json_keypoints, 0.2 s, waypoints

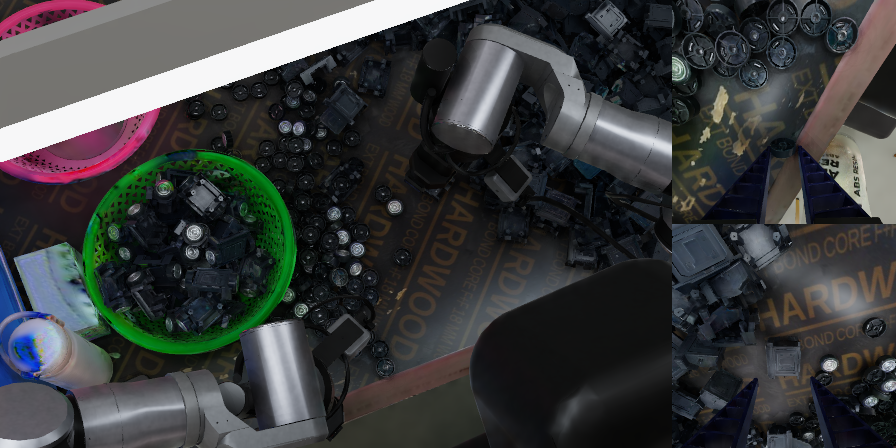R 419 -141 62, 1 0 -100, -46 89 0, 54. L 217 133 18, 5 -10 -99, -92 -39 0, 29. Camera 100 142 1211, 25 -11 -96, -41 -91 0
{"right": {"points": [417.9, -141.3, 181.6, 436.1, -174.0, 61.7, 402.3, -108.5, 61.4]}, "left": {"points": [211.4, 145.6, 137.3, 194.6, 123.7, 17.9, 239.9, 142.8, 18.2]}}

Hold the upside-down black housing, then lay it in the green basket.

{"right": {"points": [418.0, -141.6, 181.6, 436.3, -174.5, 61.7, 402.2, -108.5, 61.5]}, "left": {"points": [210.8, 145.1, 137.7, 194.5, 123.0, 18.4, 238.8, 141.7, 18.6]}}
